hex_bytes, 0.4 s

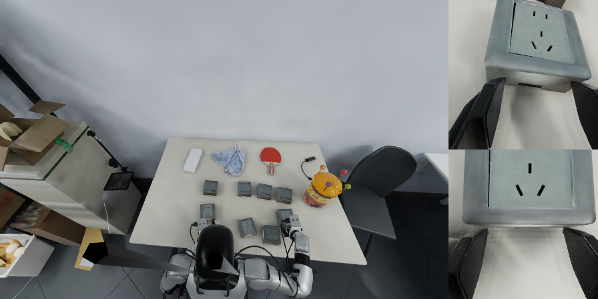R 355 1013 304, -3 80 61, 100 1 4, 62. L -89 1007 334, 6 50 87, 98 -20 5, 55. Camera 1033, 0 76 65, 100 0 0

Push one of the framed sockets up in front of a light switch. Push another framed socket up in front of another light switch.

92D79B8DD67F7F79DF3C48CE7C19406EF7B88AD518
